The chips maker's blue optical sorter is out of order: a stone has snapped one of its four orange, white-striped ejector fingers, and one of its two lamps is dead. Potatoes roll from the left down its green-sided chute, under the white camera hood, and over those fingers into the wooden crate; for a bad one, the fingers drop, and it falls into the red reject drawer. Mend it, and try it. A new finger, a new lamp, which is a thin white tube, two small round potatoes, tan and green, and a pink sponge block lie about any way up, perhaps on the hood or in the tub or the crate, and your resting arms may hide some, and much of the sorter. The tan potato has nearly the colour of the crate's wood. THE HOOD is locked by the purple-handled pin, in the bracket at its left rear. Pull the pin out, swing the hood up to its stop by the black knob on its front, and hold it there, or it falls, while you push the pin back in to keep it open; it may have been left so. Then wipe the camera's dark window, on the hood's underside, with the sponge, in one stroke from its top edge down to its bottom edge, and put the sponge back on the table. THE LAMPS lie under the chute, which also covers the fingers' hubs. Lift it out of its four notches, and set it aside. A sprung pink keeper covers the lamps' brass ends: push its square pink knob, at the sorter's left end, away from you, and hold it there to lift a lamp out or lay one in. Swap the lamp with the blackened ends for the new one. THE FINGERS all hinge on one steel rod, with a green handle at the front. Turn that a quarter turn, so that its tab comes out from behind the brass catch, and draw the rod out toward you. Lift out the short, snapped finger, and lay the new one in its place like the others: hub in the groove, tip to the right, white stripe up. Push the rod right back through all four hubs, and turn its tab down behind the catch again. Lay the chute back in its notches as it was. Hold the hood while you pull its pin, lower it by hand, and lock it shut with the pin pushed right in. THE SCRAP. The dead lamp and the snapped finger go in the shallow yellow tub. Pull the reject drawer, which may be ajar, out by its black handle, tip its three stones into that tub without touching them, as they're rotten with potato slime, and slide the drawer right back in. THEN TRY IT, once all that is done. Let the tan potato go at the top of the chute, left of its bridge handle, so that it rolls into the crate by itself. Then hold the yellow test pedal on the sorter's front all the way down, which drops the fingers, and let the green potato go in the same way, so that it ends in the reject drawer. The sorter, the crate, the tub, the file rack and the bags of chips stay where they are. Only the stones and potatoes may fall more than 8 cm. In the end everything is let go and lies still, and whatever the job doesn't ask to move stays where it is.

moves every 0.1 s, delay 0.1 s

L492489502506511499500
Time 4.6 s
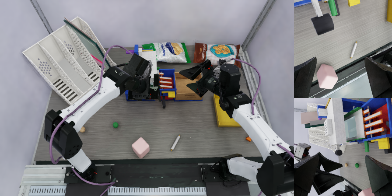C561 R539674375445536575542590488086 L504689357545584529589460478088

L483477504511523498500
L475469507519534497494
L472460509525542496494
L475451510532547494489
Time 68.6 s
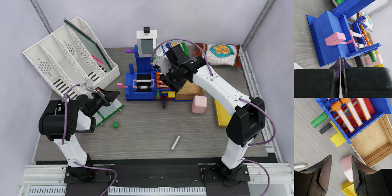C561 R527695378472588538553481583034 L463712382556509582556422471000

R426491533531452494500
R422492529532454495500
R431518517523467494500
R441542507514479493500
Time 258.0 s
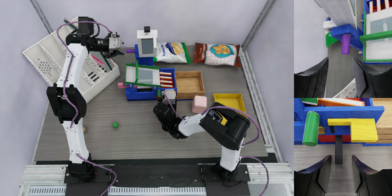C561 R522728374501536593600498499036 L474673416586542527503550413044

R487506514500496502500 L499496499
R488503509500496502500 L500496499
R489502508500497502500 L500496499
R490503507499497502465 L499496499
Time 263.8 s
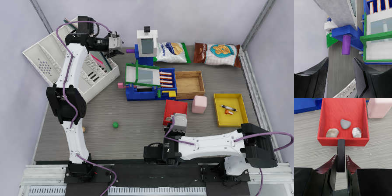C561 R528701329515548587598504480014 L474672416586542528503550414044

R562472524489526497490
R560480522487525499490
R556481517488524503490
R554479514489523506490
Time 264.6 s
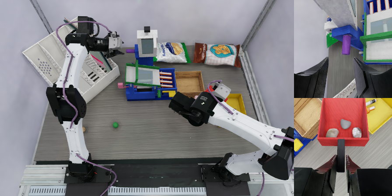C561 R561687345549564560570512430014 L474672416586542528503550414044

R553537512483516500490
R547538508484512501490
R525519511486511507490
R507503515488512513490
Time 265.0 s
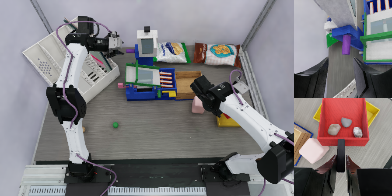C561 R580695349560571538551503414014 L474672416586542528503550414044

R496494518488514517490
R491491518489515519490
R494494510487516519490
R497496505486517520490
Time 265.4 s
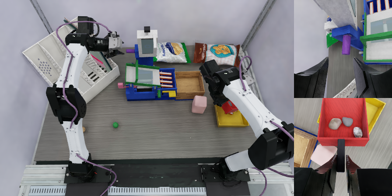C561 R581692359551582525536506407014 L474672416586542528503550414044

R499497503485516521490
R500497502486514522490
R502498501487513524490
R503498501488513525490
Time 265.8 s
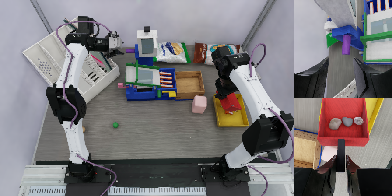C561 R583690363540591513521504402014 L474672416586542528503550414044

R504498501490512526490
R504498502491512527490
R507499501492509529490
R509498501493506531490
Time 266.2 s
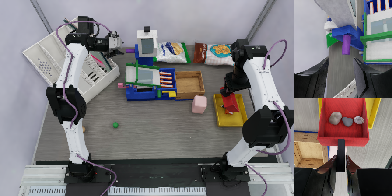C561 R590689366519598504503503400014 L474672416586542528503550414044

R512498500495504532490
R512497499496503533490
R502497498497500527490
R493497497497498520490
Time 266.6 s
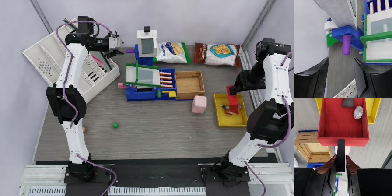C561 R599689367495600502493501400014 L474672416586542528503550414044

R485499498498496512490
R482501501499496508490
R485501501499498507490
R487501501499498506490
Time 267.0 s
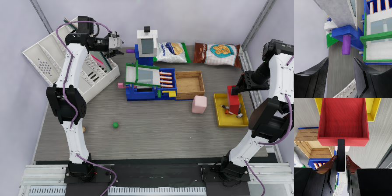C561 R599689367491600502495501400014 L474672416586542528503550414044

R489501500498499506490
R490502499498499506490
R490502499498499506490
R490502499498499506490
R490501499498499506490
R490502499498499506490
R490502499498499506490
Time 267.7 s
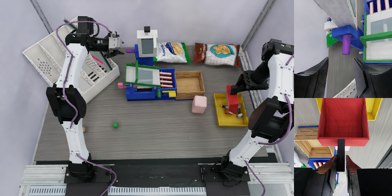C561 R598689367491600502495502400014 L474672416586542528503550414044

R491502498498499505490
R492502498498499505490
R492502498498499505490
R492502498497499505490
R492502498497499505490
R493502498497499504490
R493502498497499504490
R493502498497499504490
R493502498497499504490
R493502498497499504490
R493502498497499504490
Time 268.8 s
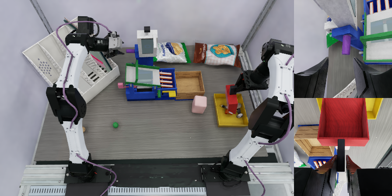C561 R597688367490599502495502400014 L474672416586542528503550414044

R495502498498500504490
R497500498
R499499499
hold
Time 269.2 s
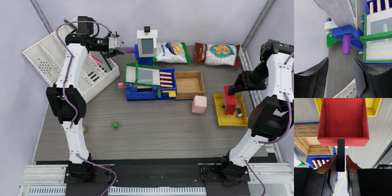C561 R596689367486599500496500400014 L474672416586542528503550414044

hold
R501499498
R501499498
R488495495500498487490
R475492491500496473490
R468492486502490463490
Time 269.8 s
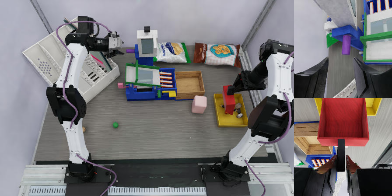C561 R593689367489599499498499400014 L474672416586542528503550414044

R472491483507488459490
R491496480511488458490
R503502483513488458490
R513507484516484459490
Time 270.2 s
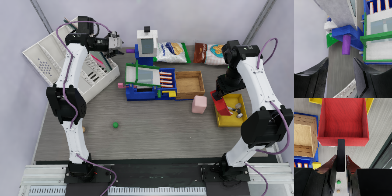C561 R578689360520598501520497402014 L474672416586542528503550414044

R516507487518478461490
R520506488521476463490
R521503491524475465490
R508481506524483475490
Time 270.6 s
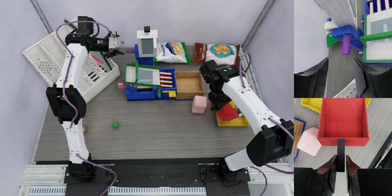C561 R577695349547586518544495410014 L474672416586542528503550414044

R495459520523491485490
R475445532524495496490
R462443532525496502490
R453448521524495506490
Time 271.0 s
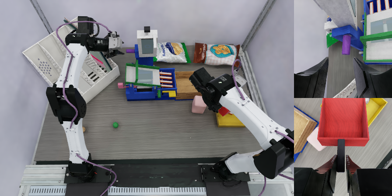C561 R571687351549577541559506419014 L474672416586542528503550414044

R450452515522495509490
R449451510522496512490
R449450507521497514490
R449449501520497516490
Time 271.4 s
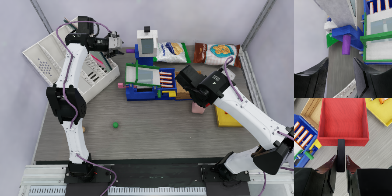C561 R551674353533575558566526429014 L474672416586542528503550414044

R448449497519497517490
R450449491518497519490
R451448487516497520490
R452460482513496516490
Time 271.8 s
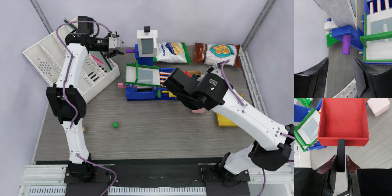C561 R532662348512572568566545441014 L474672416586542528503550414044

R451471478511494512490
R456504474508491499490
R460530472505490488490
R466542471506488482490
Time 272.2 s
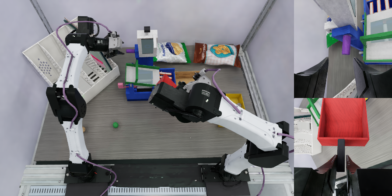C561 R516657337496570571570553452014 L474672416586542528503550414044

R469546470507487480490
R474543467510486481490
R476536466512485483490
R477537466514483484490
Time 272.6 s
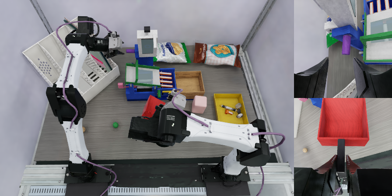C561 R505674322498572569588534468014 L474672416586542528503550414044

R475541468515482485490
R489549495518489486490
R500553522520496487490
R514553543521502488490
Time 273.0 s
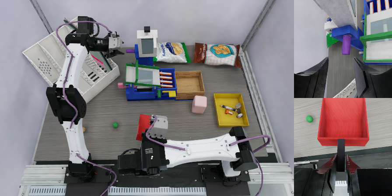C561 R502694309500568574598514488014 L474672416586542528503550414044

R519549551522504489490
R525545550521503490490
R529544548521502490490
R525532550519501494490
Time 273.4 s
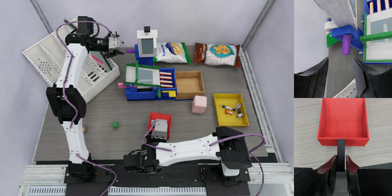C561 R512713320514558580599498484014 L474672416586542528503550414044

R518521555518500498490
R505508554515499502490
R497499551514498504490
R490488537513498506490
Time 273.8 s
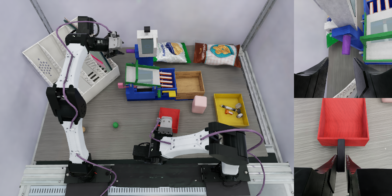C561 R520723331520553582598492482014 L474672416586542528503550414044

R489482526512498506490
R488482514511498505490
R490485509509499505490
R493485509509500504490
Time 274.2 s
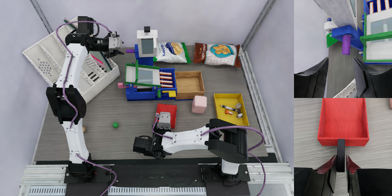C561 R517724336516553583599495484014 L474672416586542528503550414044

R494485509509500504490
R495485509509500504490
R495485509509500504490
R495485509509500503490
R496485509509501503490
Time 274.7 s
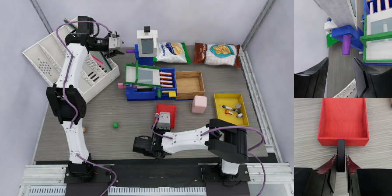C561 R517724336516553584599495484014 L474672416586542528503550414044

R497485509509501503490
R496485509509501503490
R496485509509501504490
R496485509509501504490
R496485509509501504490
R496485509509501504490
R496485509509501504490
R496485509509501503490
R497486508508501503490
R498488507506501502490
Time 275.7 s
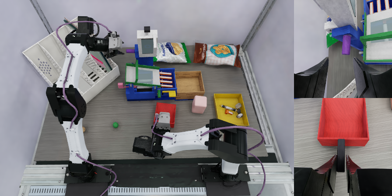C561 R517723336515550585599496485014 L474672416586542528503550414044

R498490505505501503490
R498490505504500503490
R498491505504500503490
R498491504504500502490
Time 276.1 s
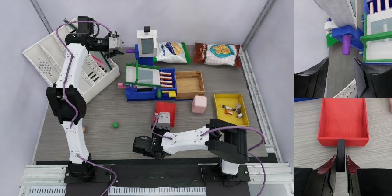C561 R516723337515549586599497484014 L474672416586542528503550414044

R500492504504501501490
R501493504504501500490
R501493504503501500490
R501494504503500500490
R500494503503500500490
R505498510504501498490
R511503517505501496490
R511510520504501496490
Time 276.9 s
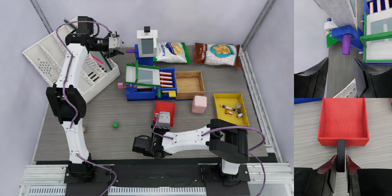C561 R515722338514548587599499485014 L474672416586542528503550414044

R512516519501501497490
R508512519
R503509517
R502507516
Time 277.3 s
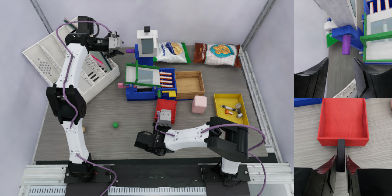C561 R518725342515547587599498484014 L474672416586542528503550414044

R503506516
R497502511500499498490
R490498506500499500490
R486498502
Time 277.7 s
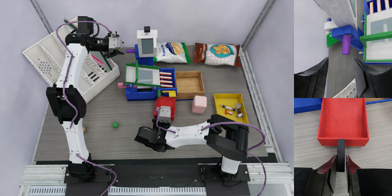C561 R517724346515546587599499484014 L474672416586542528503550414044

R484498502
R486501501
R488501501
R488501501
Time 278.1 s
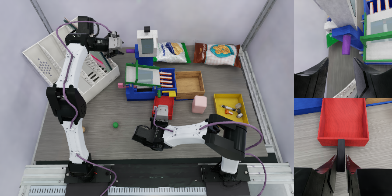C561 R515723347516546587599497484014 L474672416586542528503550414044

R489501501
R493501505
R497501510
R497501510
